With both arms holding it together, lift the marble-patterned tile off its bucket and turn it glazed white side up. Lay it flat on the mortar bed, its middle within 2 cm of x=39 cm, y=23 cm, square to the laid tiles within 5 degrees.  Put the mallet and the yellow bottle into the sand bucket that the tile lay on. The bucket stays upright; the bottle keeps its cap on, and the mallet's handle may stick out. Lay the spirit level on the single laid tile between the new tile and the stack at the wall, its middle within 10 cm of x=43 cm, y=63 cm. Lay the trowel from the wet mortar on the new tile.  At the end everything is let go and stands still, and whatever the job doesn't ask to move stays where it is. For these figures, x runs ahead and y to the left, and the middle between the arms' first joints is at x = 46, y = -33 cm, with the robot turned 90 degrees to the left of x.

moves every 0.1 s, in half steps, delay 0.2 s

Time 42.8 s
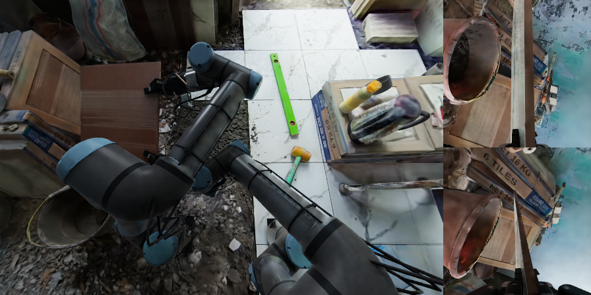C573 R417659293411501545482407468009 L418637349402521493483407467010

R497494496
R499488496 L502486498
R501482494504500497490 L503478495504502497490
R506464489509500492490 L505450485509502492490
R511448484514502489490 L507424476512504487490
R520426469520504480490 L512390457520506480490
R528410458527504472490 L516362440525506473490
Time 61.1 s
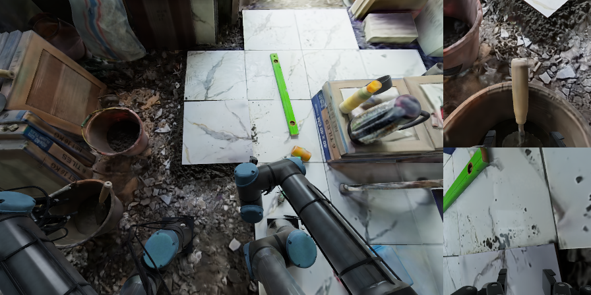C573 R532696292518568571481573434041 L352662240525593526572500430061

R564412505624610538500
R566418493632608537520
R566422483636606536520
R566432474640604527520
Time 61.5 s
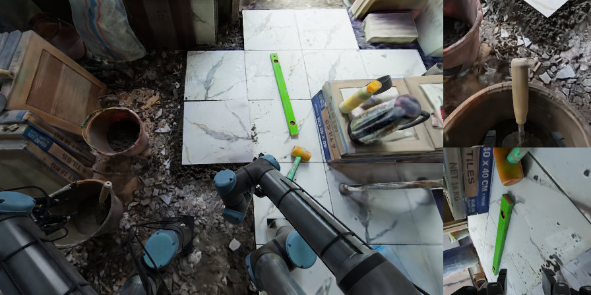C573 R541685295547541578451586485041 L352662240525593526572500430061

R567440468641604521520
R563454461643602510511
R560466455641602502500
R558482452641602492500
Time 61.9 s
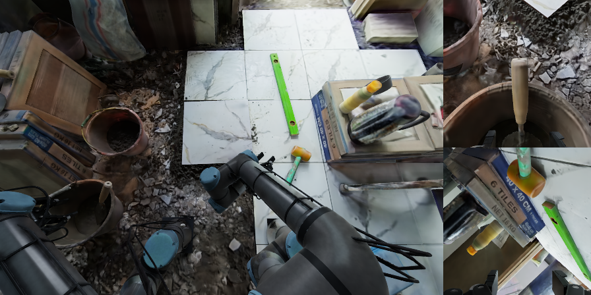C573 R549676293577507563450568554061 L352662240525593525572500430061

R553492449642602484500
R549502447642600475500
R545508448642598467500
R541514449643594461500
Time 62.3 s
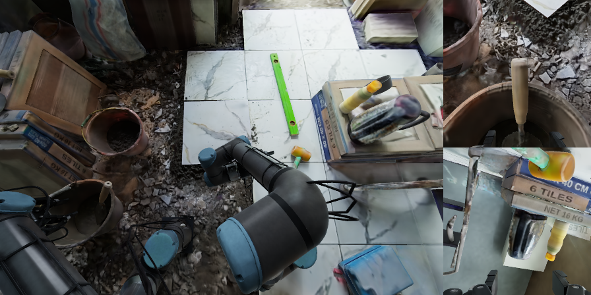C573 R557673288596481520485522596062 L352662240525593525572500430061

R539518451642592453500
R536520454640590445500
R534522458639590439500
R534522465635590432500
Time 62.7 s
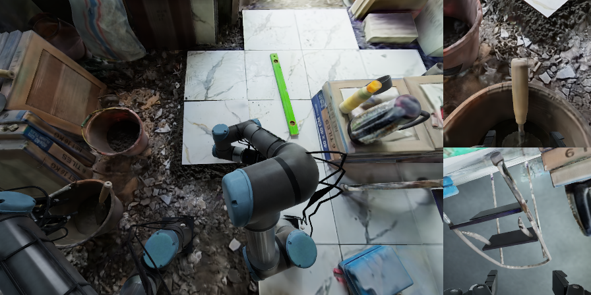C573 R563673281590472466522462590062 L352662240525593525572500430061

R533522471630592427500
R533522479627594421500
R532522485622596416500
R533524493617598411500
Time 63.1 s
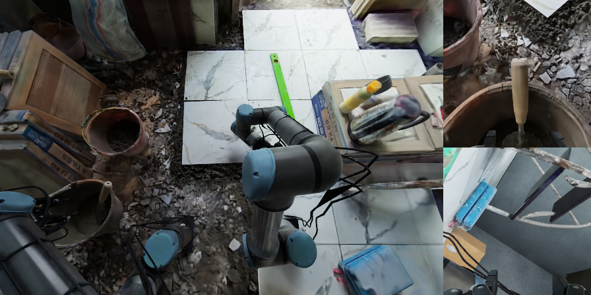C573 R567676276562484423531415543062 L352662240525593525572500430061

R535524499612602410500
R536524505606606407500
R536524507602608408500
R535524513598612409500
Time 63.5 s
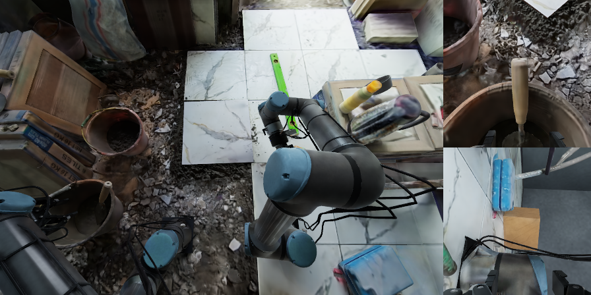C573 R571679274525514404503401487062 L352662240525593525572500430061

R536524515596616409500
R536526517594618412500
R538526519595620414500
R539526521593622416500
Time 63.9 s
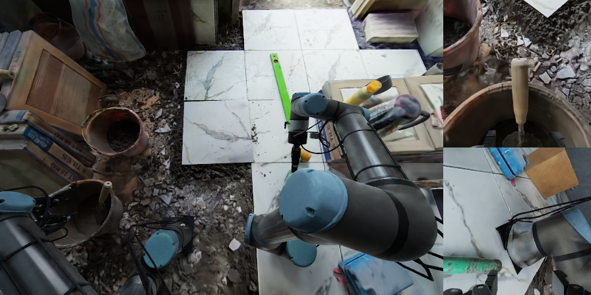C573 R576682275494550414454422458062 L352662240525593525572500430061

R541526522594624420500
R544526524595626424500
R546526523596628428500
R546524523595626434500
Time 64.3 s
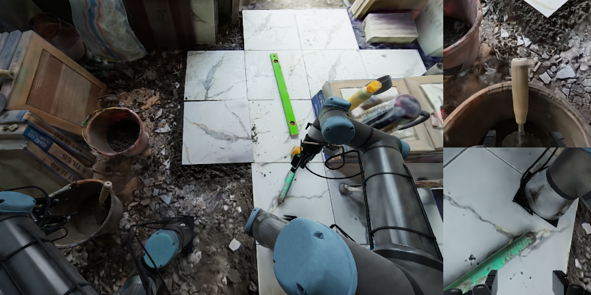C573 R580685277483583448413462469062 L352662240525593525572500430061

R545522522594622440500
R540516518584608450500
R535512513576594460500
R528508509560572472500
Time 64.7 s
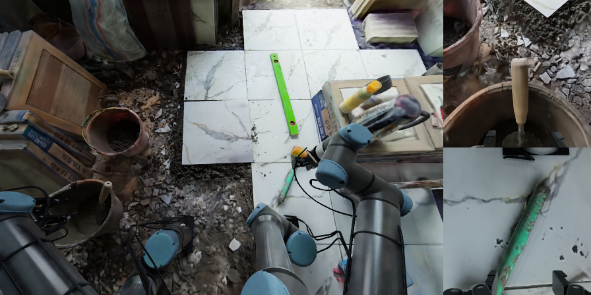C573 R586688280494599492401495511062 L352662240525593525572500430061

R522504506547556478500
R513502505532536487500
R509502502519522492500
R505500503511512496500
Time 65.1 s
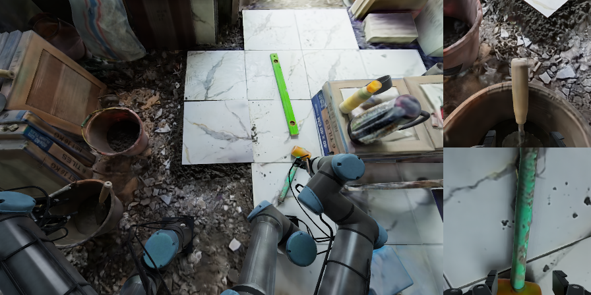C573 R589689281510598518410501543062 L352662240525593525572500430061

R502500502505506497500
hold
hold
hold
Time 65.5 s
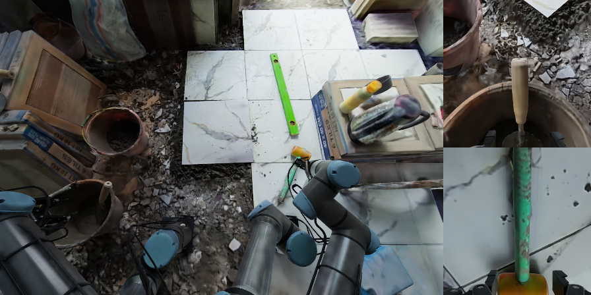C573 R590689281514596523413501549062 L352662240525593525572500430061

hold
hold
hold
hold
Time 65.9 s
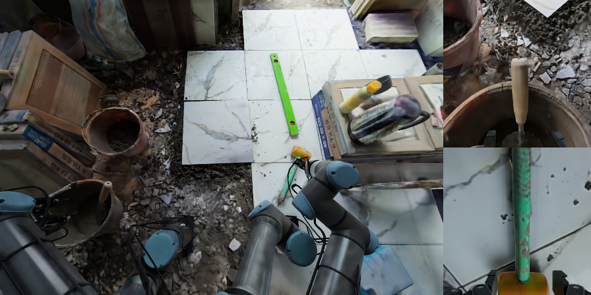C573 R590689281514596524413501549062 L352662240525593525572500430061

R501516504
R504530507
R509570516
R515604525500498502500
R520630531
R521646534
R518636531
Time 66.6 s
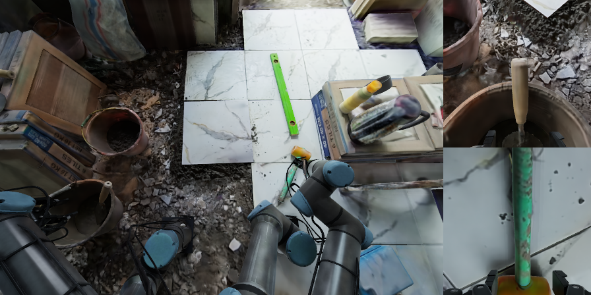C573 R591696283514596524413501549062 L352662240525593525572500430061

R514620528
R511596522
R507576517
R504550511500500500460
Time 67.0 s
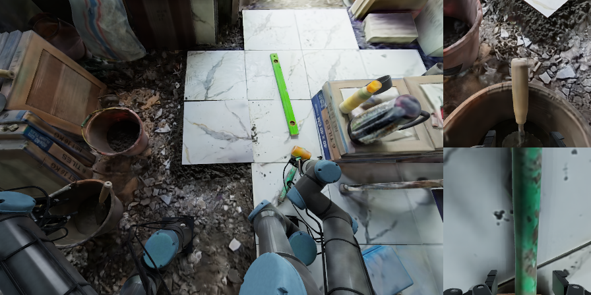C573 R594712287513596524413500549062 L352662240525593525572500430061

R503530505500500500460
R501514504500500500460
R500506502
R500502500500500500460
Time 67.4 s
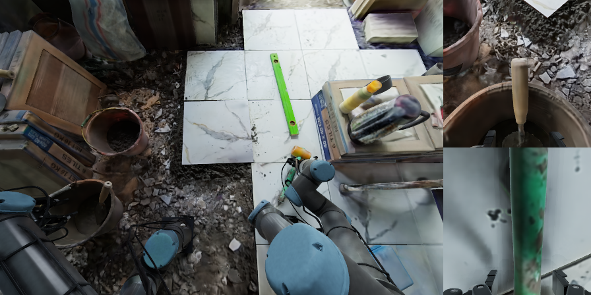C573 R595719289513596524412500548057 L352662240525593525572500430061

R500500500500500500463
R500500500500500500470
R500500500500500500470
R500500500500500500470
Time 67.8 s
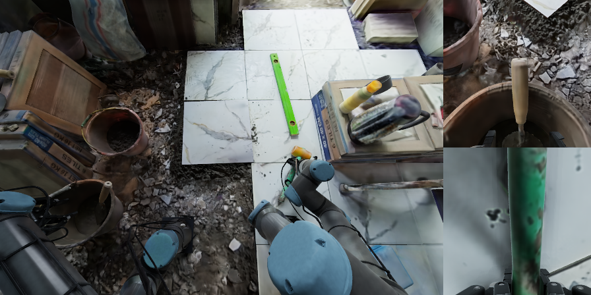C573 R595720289513596524412500548030 L352662240525593525572500430061

hold
R500486500
R500474498
R500442498
R502410502
R481372508499488496490
R460342514497478495490
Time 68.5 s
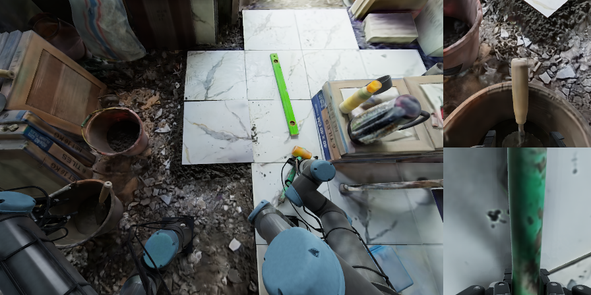C573 R594717289513596524412500548030 L352662240525593525572500430061

R410342528493448485490
R366350541490424480490
R325370554488402472490
R300388561487388468490
